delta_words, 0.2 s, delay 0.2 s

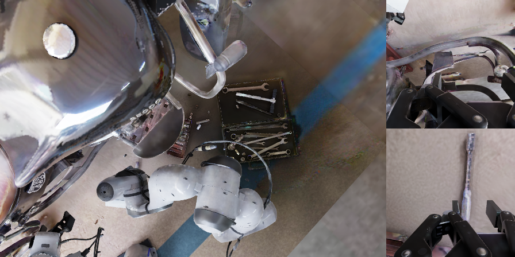R -269 1352 -106, 8 99 7, -99 7 11, 47. L -473 1031 -230, -24 88 40, -86 0 -51, 89. Camera 1399, 1 100 10, 100 -1 0

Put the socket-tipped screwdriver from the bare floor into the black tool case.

R right 2 down 27 tipaway 0 open 1
